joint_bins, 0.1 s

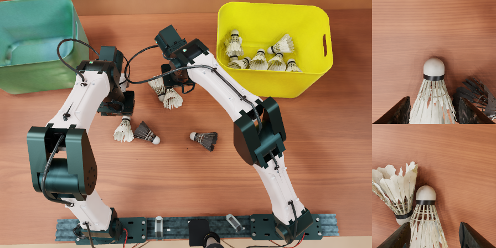R joints 35 138 125 -60 -1 25, 443 58 82, 23 17 -96, 18 -97 -13, 40. L joints -5 109 79 -62 0 -2, 342 224 78, -2 0 -100, -4 -100 0, 40. Camera 23 26 908, 32 0 -95, -2 -100 -1

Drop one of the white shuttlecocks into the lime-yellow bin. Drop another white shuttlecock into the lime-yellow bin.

129 134 128 135 128 127 112 128 131 120 140 128 128 110
